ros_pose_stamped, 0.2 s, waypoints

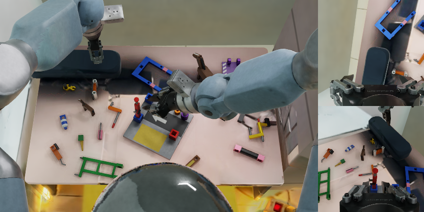R 519 -15 163, 37 53 -76, 82 -57 0, 28. L 714 114 196, 29 1 -96, -96 -5 -29, 104. Camera 5 8 1215, 43 -5 -90, -11 -99 0
right_pose: {position: {x: 0.5189, y: -0.0147, z: 0.1629}, orientation: {x: -0.831, y: -0.436, z: -0.305, w: 0.160}}
right_gripper: {position: 0.0284}
left_pose: {position: {x: 0.7136, y: 0.1141, z: 0.1961}, orientation: {x: -0.716, y: 0.683, z: -0.103, w: 0.106}}
left_gripper: {position: 0.1036}

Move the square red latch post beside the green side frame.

right_pose: {position: {x: 0.5251, y: -0.0056, z: 0.1506}, orientation: {x: -0.831, y: -0.436, z: -0.305, w: 0.160}}
right_gripper: {position: 0.0279}
left_pose: {position: {x: 0.7134, y: 0.1141, z: 0.1960}, orientation: {x: -0.716, y: 0.683, z: -0.103, w: 0.106}}
